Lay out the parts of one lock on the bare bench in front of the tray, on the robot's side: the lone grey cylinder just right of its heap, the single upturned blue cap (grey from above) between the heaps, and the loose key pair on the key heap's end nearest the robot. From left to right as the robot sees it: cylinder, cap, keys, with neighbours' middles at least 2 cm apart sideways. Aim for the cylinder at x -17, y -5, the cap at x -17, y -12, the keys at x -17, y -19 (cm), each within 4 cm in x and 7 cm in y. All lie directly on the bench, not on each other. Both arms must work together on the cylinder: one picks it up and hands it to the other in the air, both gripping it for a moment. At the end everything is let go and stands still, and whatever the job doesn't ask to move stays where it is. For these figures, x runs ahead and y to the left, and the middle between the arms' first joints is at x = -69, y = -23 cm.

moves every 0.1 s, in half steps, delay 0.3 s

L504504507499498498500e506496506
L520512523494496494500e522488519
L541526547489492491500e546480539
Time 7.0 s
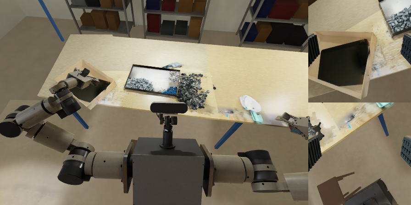C557 R644671328501583555575536444076e676650255 L411669404503561579586539466077e359647316

L560544568485488488500e569478560
L577562583482486488500e589482575
L595582591481482486500e607492587
L610602595483480485500e623510593
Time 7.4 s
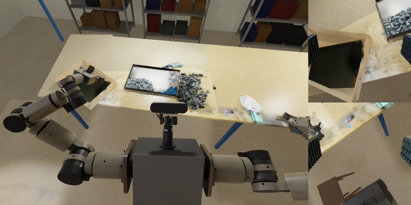C557 R644671328501583555575536444076e676650255 L417673412503566575589532468077e367645322

L620620593484482484500e632530592
L628632580486484486500e633548584
L633634565489486488500e635564571
L632632546491490487500e624572556
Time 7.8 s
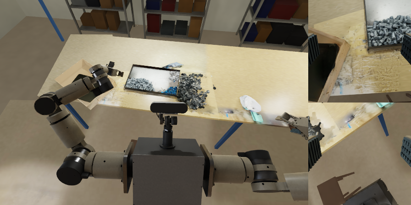C557 R644671328501583555575536444076e676650255 L439692432502575567596517478077e390645340

L623622528494492487500e609572537
L608602514495494489500e592566522
L582576503497496492500e567552513
L548544499e537530504
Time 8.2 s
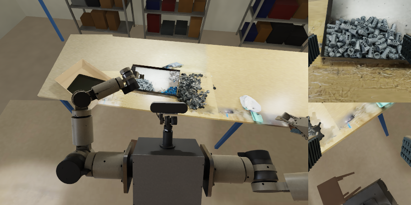C557 R644671328501583555575536444076e676650255 L467719445504579561599505487077e417657354

L518516498e513510501
L503502501
hold
hold
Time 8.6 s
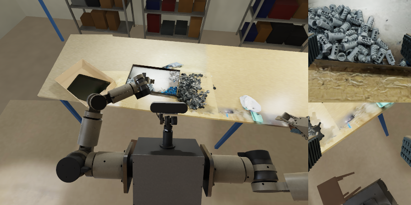C557 R644671328501583555575536444076e676650255 L481733446506580560599500490077e430667357

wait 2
L518520502e517514500
L562558502e561550498
L592582494502500499500e590574490
L580568487e570560486
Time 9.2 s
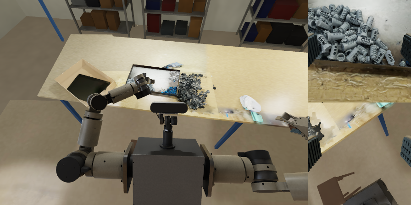C557 R644671328501583555575536444076e676650255 L482734446506580560599500490077e432669356

L534530494e529526493
L506506498
Le492494503
hold
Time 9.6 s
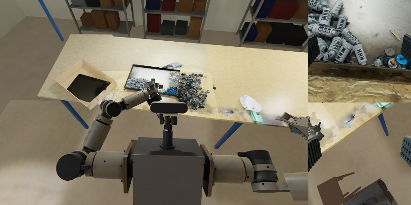C557 R644671328501583555575536444076e676650255 L497746445507579561599500490077e445680355

hold
hold
L500502500500504500460
L502506499497508499460
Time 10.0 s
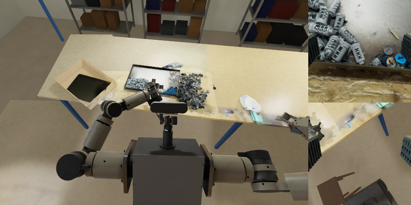C557 R644671328501583555575536444076e676650255 L497747445507579561599500490077e446680355

L502506499494512502460
L502506499494514502460
L503506501493514500471
L500506500491514501484
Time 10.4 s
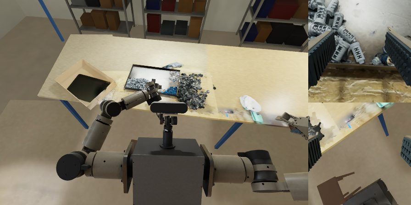C557 R644671328501583555575536444076e676650255 L497747445509580559599500486043e445681355

L502508499493512500500
L504508499496510501500
L500514500
L497520499
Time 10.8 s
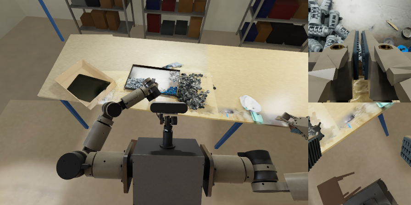C557 R644671328501583555575536444076e676650255 L498748445514583553597500476003e445684356

L494518499
L497516499
L500514500
L500512500
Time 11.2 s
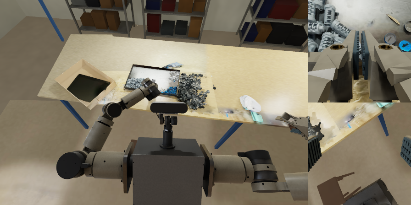C557 R644671328501583555575536444076e676650255 L497752444515584552596499473003e444686356

L500508500
L500506500
L503502501
L508500502502500499500
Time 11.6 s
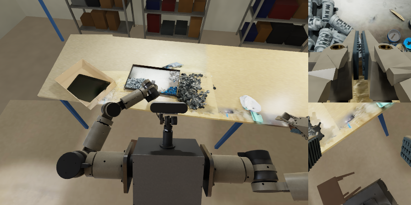C557 R644671328501583555575536444076e676650255 L497754444515584552596500473003e443686357

L513502501504500499500
L513502501504502499500
L513500501504502499500
L514500503504500499500
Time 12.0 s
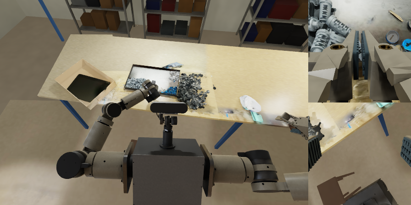C557 R644671328501583555575536444076e676650255 L498755445515584553596499473003e444687357

L514500503503500498500
L513502501503502498500
L510502501
L508502502503500501500
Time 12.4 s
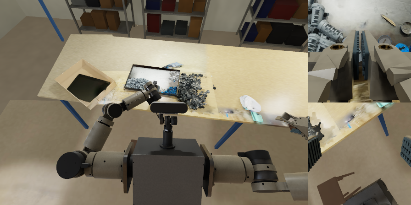C557 R644671328501583555575536444076e676650255 L501755445516582555596499473003e445687356

L506500501
L503494501
L500490500
L500488500e491492504
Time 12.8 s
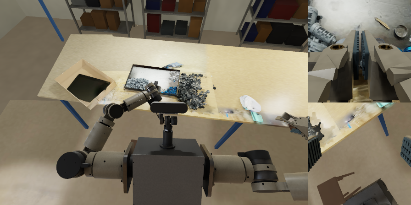C557 R644671328501583555575536444076e676650255 L503755446516581557596500473003e446687356

L498492501502498499520
L498498501503494498520
L494498502504494499513
L494498502503494501500
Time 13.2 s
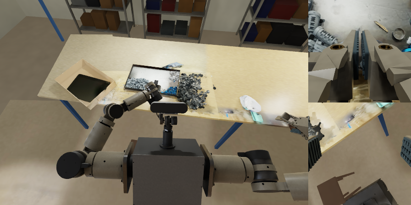C557 R644671328501583555575536444076e676650255 L503753446516580557597499474006e447687356

L496498501503494501500
L498500501504494499500
L497498502503494501500
L496500501502494499500
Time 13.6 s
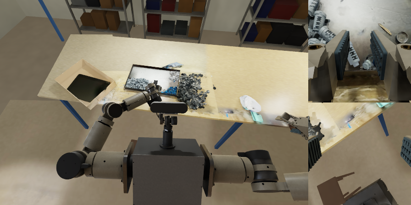C557 R644671328501583555575536444076e676650255 L502752446513579560598499479022e446685356

L496500501503494498500e495502503
L494498502503494501500
L497502499503494501500
L498500501503494501500
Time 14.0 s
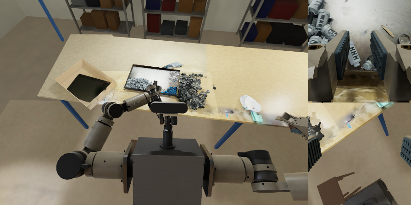C557 R644671328501583555575536444076e676650255 L501752446510577563599499485022e446685355

hold
hold
hold
hold
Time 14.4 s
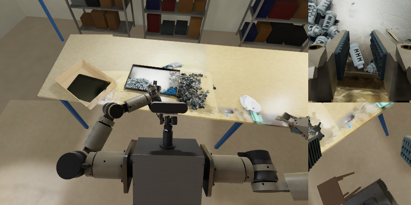C557 R644671328501583555575536444076e676650255 L500752447507576564599500490022e447685355

hold
hold
L498506497497502499500
L497510495
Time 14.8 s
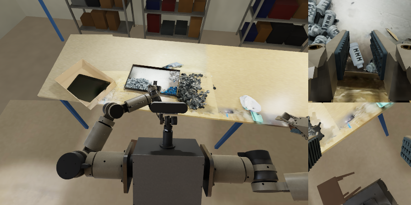C557 R644671328501583555575536444076e676650255 L500752447507576564599500490022e447685355

L495508496496502501500
L496506498
L500506500
L500508500
L500510500
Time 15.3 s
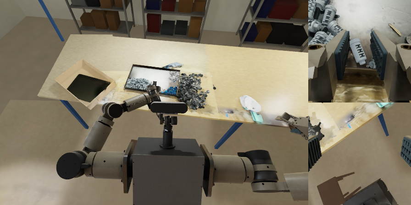C557 R644671328501583555575536444076e676650255 L499753446508578562599500488022e446685356

L500508500
L500506500
L500506500
L500504500
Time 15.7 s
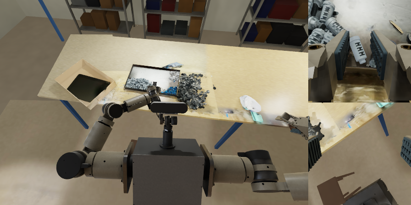C557 R644671328501583555575536444076e676650255 L499755446508578562599500488022e446686356

L500504500
hold
L502502499
L504500499
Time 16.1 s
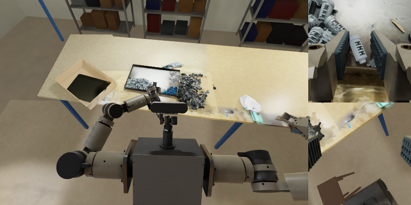C557 R644671328501583555575536444076e676650255 L499756446508578562599500488022e446687356

L504500499
L504502499
L506502501e504516499
L506500501e506518498
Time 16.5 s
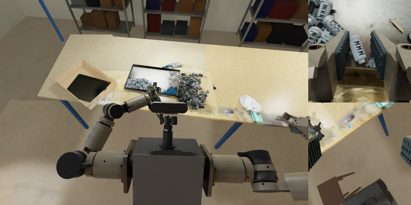C557 R644671328501583555575536444076e676650255 L500756446508578562599500488022e447687356

L504502499
L504502499
L504502499
hold
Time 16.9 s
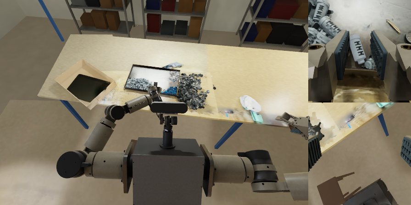C557 R644671328501583555575536444076e676650255 L501756446508578562599500488022e448690355

hold
hold
hold
hold
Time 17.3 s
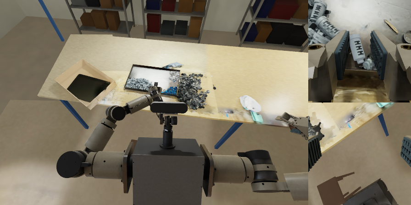C557 R644671328501583555575536444076e676650255 L502756446508578562599500488022e449691354

L501502502
L499502503
L498502501
L498502504502500499500
L498502504
L498502504503500501500
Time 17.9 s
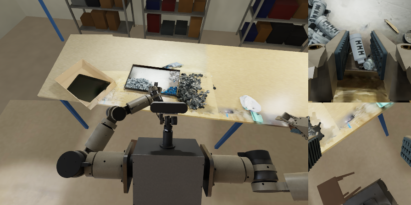C557 R644671328501583555575536444076e676650255 L502757446508578562599500488022e449691354

L499502506
L498502504
L500502500502500499487e493498504
L500500500502500499487
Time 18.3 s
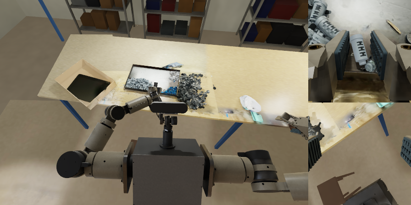C557 R644671328501583555575536444076e676650255 L501757447508577563599500488022e448691355

L498500501500500500491
hold
hold
hold
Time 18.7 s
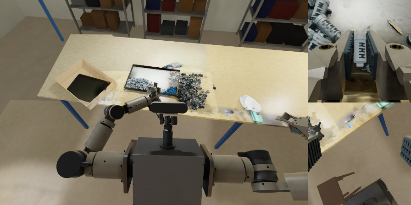C557 R644671328501583555575536444076e676650255 L501758447508577564599499488012e447690356

L500500500500500500505
hold
hold
hold
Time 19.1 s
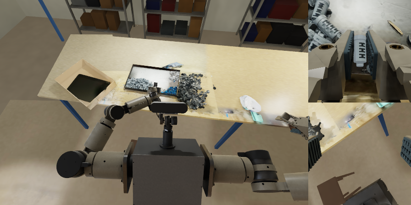C557 R644671328501583555575536444076e676650255 L501758447508577564599499488012e447690356

L500488500
L500476500
L501472502
L501472502
L501472502
L501472502
L501472497
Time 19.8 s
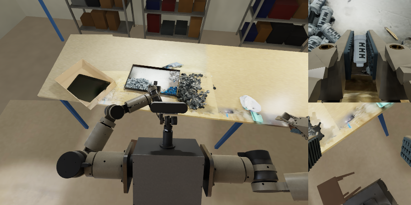C557 R644671328501583555575536444076e676650255 L501753447508577564599500488012e448689355

L499472496
L499472496
L501472494
L500474493
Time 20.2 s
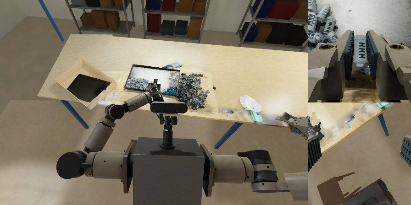C557 R644671328501583555575536444076e676650255 L501747447508577564599500488012e448686354

L500474493
L499484496
L500496500
hold
